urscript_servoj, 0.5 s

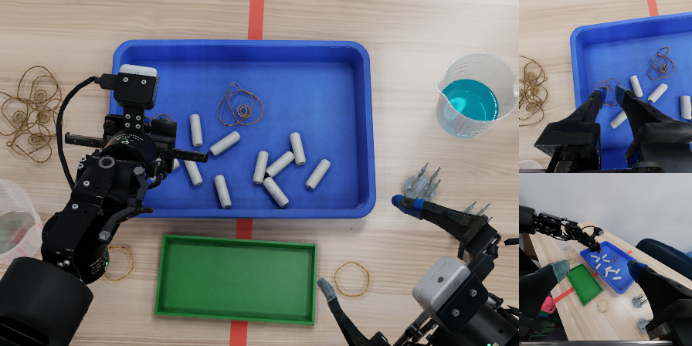R joints -42 42 8 113 16 35 20, 213 -120 247, 64 75 -18, 77 -64 9, 93. L joints -22 -8 24 51 -18 9 26, 399 118 38, 66 -5 -75, -8 -100 0, 14. Camera 53 -39 900, 32 2 -95, 7 -100 0
servoj([-0.7267, 0.7301, 0.1446, 1.9662, 0.2769, 0.6024, 0.3461]) # right
rq_move(0) # right
servoj([-0.3868, -0.1352, 0.4137, 0.8822, -0.3192, 0.1604, 0.4471]) # left
rq_move(217) # left

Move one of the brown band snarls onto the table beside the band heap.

servoj([-0.3191, -0.1872, 0.4096, 1.1099, -0.3201, 0.2045, 0.5881]) # left
rq_move(255) # left
